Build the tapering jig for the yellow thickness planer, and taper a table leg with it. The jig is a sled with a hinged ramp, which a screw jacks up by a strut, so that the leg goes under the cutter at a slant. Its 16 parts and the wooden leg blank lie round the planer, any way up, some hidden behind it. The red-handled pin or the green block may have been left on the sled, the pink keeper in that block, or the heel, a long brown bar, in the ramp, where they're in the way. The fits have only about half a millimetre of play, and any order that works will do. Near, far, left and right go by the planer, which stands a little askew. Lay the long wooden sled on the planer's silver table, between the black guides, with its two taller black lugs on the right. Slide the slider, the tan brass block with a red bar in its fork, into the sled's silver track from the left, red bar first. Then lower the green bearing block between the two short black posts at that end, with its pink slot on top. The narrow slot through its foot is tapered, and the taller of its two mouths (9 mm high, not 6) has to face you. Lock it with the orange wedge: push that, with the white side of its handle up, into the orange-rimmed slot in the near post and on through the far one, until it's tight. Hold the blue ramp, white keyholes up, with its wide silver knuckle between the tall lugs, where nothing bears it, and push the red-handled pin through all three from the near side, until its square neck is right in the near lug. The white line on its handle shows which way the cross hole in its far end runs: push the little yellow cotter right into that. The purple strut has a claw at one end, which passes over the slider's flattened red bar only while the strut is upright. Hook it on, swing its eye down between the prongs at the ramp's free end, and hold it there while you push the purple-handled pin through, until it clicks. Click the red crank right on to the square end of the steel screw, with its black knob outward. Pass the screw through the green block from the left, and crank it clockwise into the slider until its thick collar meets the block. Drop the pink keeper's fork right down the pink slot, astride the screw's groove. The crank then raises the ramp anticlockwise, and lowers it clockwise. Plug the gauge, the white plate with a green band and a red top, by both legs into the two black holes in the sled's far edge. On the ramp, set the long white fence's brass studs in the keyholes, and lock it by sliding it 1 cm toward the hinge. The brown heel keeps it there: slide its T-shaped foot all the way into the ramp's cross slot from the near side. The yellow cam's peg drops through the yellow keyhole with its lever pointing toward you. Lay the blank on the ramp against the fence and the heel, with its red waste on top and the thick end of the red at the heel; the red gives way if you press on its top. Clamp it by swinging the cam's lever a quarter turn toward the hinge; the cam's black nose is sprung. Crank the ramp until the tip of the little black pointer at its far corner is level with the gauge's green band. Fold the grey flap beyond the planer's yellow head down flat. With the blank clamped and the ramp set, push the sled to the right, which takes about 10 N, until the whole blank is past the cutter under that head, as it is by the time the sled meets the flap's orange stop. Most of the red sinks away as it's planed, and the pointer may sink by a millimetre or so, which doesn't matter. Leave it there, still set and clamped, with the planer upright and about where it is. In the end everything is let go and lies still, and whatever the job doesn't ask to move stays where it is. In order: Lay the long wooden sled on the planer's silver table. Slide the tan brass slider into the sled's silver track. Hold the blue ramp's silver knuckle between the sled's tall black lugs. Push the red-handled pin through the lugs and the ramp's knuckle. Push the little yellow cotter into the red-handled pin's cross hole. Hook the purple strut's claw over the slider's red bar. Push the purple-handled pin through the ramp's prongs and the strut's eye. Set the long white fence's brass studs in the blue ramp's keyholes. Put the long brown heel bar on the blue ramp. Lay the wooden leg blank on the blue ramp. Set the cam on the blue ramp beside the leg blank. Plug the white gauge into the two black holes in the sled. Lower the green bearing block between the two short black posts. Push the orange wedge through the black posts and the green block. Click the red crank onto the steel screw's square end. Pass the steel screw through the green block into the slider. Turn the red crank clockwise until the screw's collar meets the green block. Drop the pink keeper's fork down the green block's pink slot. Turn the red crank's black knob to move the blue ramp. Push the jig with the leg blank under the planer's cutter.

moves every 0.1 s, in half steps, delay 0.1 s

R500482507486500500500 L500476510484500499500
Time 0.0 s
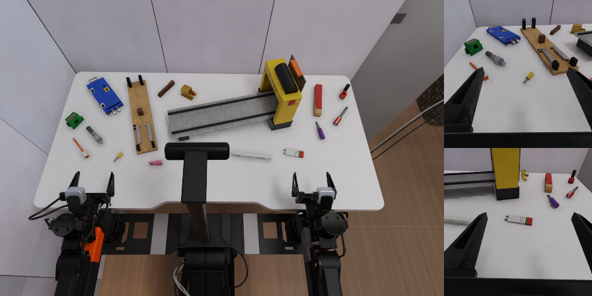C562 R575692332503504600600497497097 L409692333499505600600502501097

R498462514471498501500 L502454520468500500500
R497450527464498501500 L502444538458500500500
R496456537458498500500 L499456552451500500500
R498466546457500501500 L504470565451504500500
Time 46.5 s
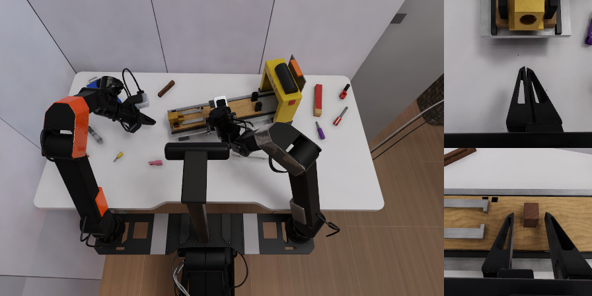C562 R501703398480546587597499523035 L446706386568572514523497403001

R497508517
R499504513498500501466
R502502506498500501466
R502498503500500500481
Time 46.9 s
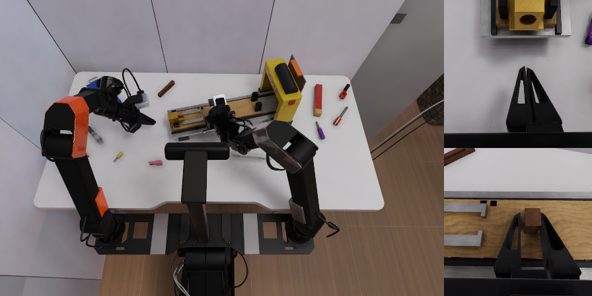C562 R501704400481546587597499522016 L446706386568572514523497403001

R498498501501498502486
R498498501501498502486
R498498501501498502486
hold
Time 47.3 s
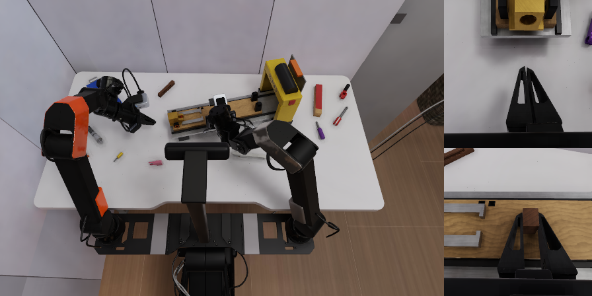C562 R501704400480546587597500523016 L446706386568572514523497403001

hold
hold
hold
R489500498
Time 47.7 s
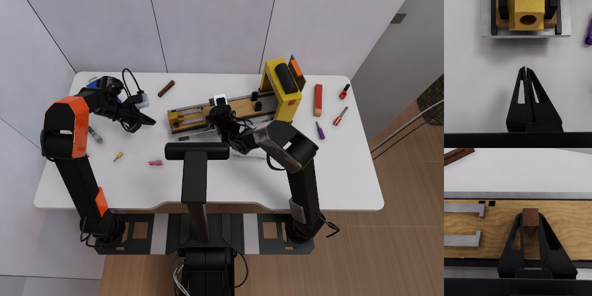C562 R501704401480546587597500523016 L446706386568572514523497403001

R478500493
R474500494
R468500493
R467500491
R475500493
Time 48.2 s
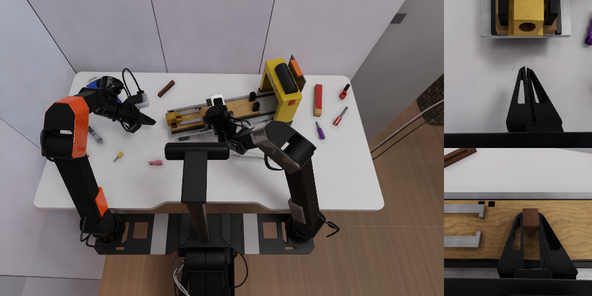C562 R499704400481546587598500522016 L446706386568572514523497403001

R474502494
R474500494
R473500492
R475500493
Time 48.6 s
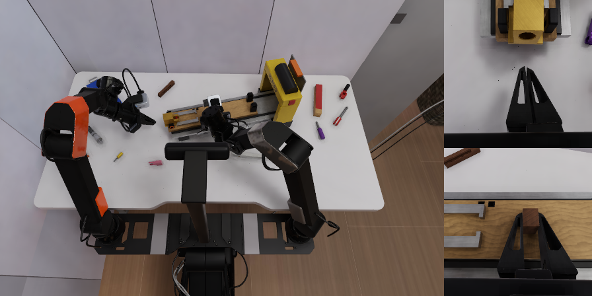C562 R496704399481546587598500522016 L446706386568572514523497403001

R479500495
R484500494
R487500495
R487500495
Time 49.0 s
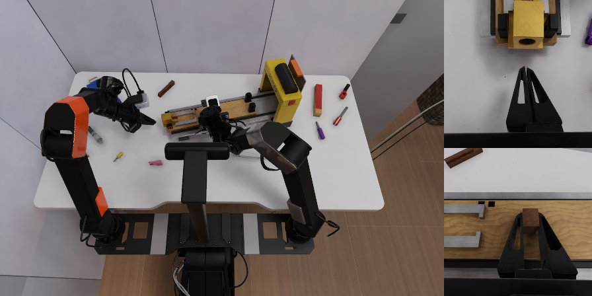C562 R495704399481546587598500522016 L446706386568572514523497403001

R487500495
R487500495
R491500497
R493500497
R496500498
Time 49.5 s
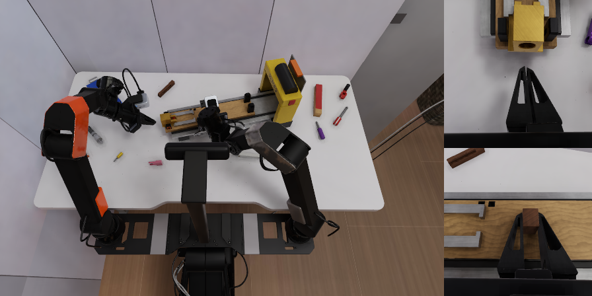C562 R494704399481545587598500522016 L446706386568572514523497403001

R496500498
R496500498
R496500498
R496500498
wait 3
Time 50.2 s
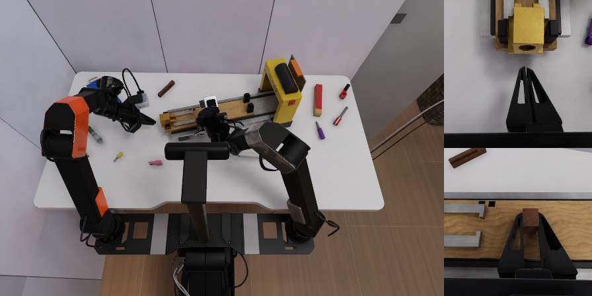C562 R494704399480545587597500522016 L446706386568572514523497403001

L508498501
L519496503
L525498504
L528500505499502498500
L527502503
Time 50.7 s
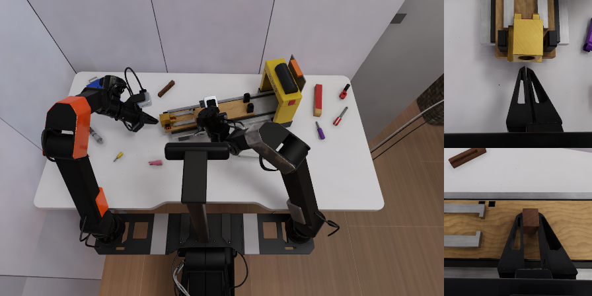C562 R494704399480545587597500522016 L450705386569571513524496403001

L526502506
L528502505
L531500505
L521500502
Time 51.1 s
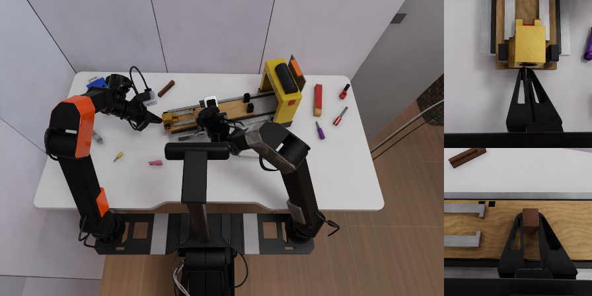C562 R494704399480545587597500522016 L453706387568572513524495403001

L518500502
L517502503
L519502503
L519502503
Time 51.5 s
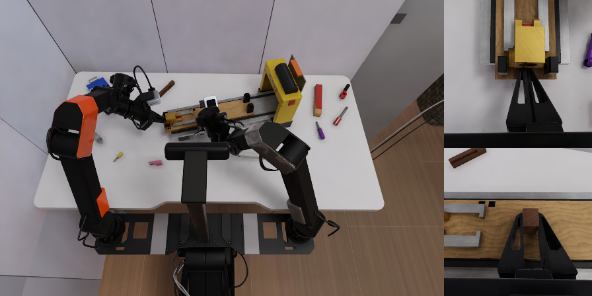C562 R494704399480545587597500522016 L456706388568572513524495403001

L522500504
L522500504
L516500501
L510500500
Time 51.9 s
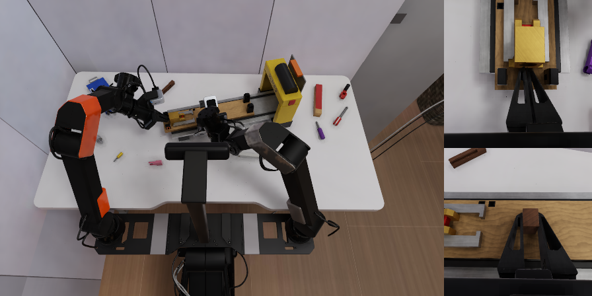C562 R494704399480545587597500522016 L459706388569571513524495403001

L506502501
L506502501
L504500499
L504500499
L504500499
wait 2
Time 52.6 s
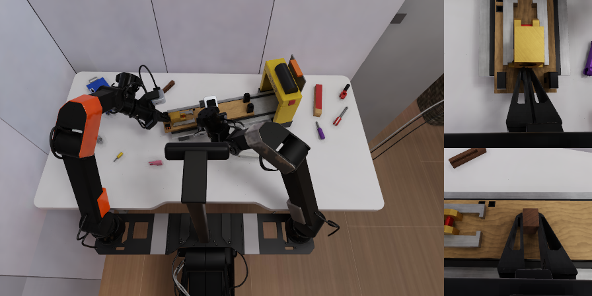C562 R494704399480545587597500522016 L460706388569571513523495403001

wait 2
R500502500499500498516
R500502500499500498516
R501500502500502500512
R510498508
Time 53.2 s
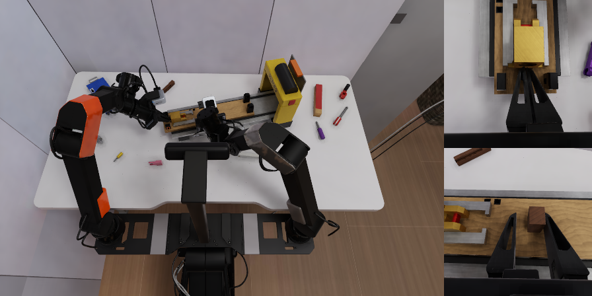C562 R492704398478546586597500525030 L460706388569571513523495403001

R510498508
R509500506
R507500503
R504500502
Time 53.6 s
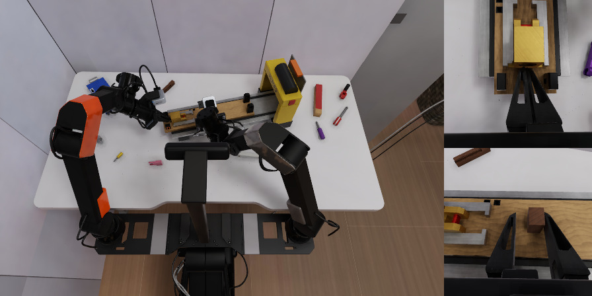C562 R492704398479546586597500524030 L460706388569571513523495403001

hold
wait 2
R507492485 L489478498
R510484469 L478458496
R522478455 L463454506504490502500
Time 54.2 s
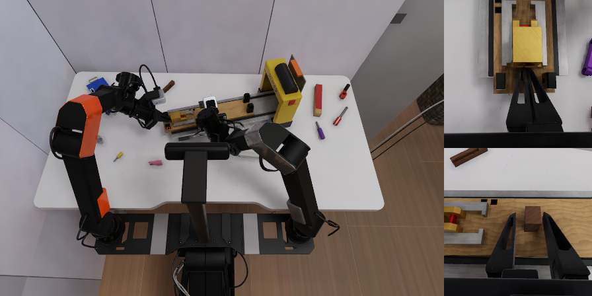C562 R494704397481546587598499522030 L459703388568572512522494403001

R529470451500500500500 L453458516506478505500
R548470457498504501500 L454474518505472507540
R560470460498504501500 L458484517505472507540
R569472462498506501500 L460490516506474508540
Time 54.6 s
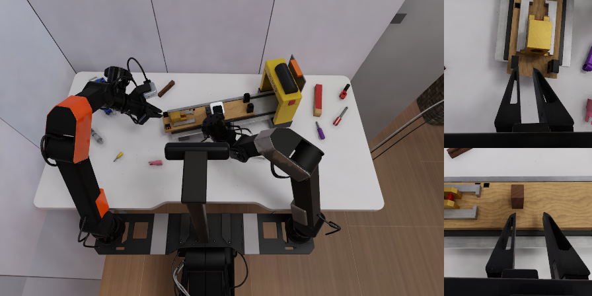C562 R502701388482548586598499521030 L451698391563574524538498407035

R544478476 L472492509503484505540
R543478477500502503500 L475492510502484503540
R554480469498504501500 L467494516503478505533
R569480462498506501500 L461494517505474507517
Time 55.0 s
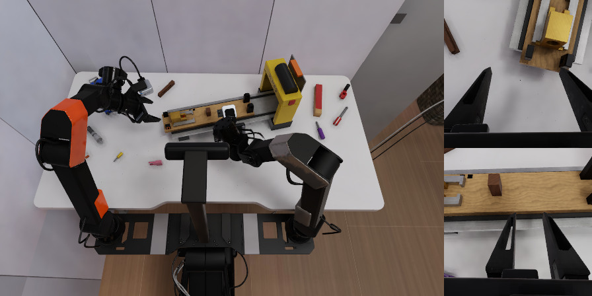C562 R512699383486550585598499517030 L447698394557576533550501413090

R542478476 L474492511503482505506
R543478475500502503500 L474492511502484503500
R555480467497504502500 L467494516503478505500
R569478462497506502500 L459494519503472505500
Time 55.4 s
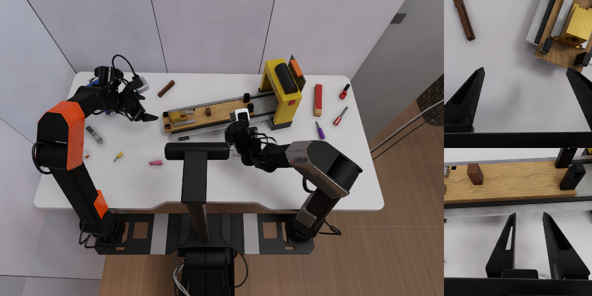C562 R522696377488552585599499514030 L442697397549577542561504421096

R566474461500504503500 L461492517503472505500
R567474460500504503500 L462490519503474505500
R567474460498506504500 L462492519503474505500
R543480475 L474494511502482503500
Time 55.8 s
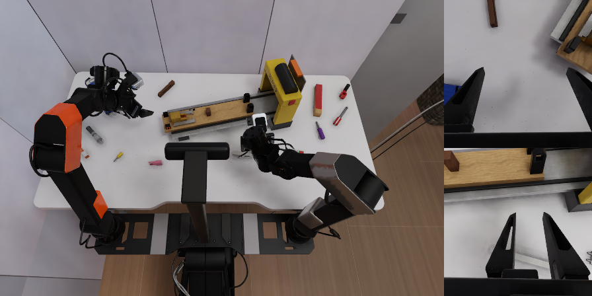C562 R535694370492554584599499510030 L435696401538577551575507434096

R543480475501502502500 L474494511502484503500
R555484467498502501500 L467494516503478505500
R566480461498504501500 L460494520505472504500
R542478476 L474496511504482502500
